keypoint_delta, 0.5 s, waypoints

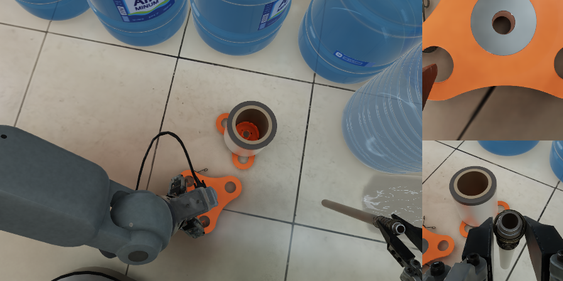R 245 393 -38, -28 63 73, 93 0 36, 22. L -29 717 -15, 24 97 10, 38 0 -93, 97. Camera 772, 1 98 19, 100 -1 0

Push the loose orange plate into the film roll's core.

R500500500521500508479500492 L500525502502500496499499504
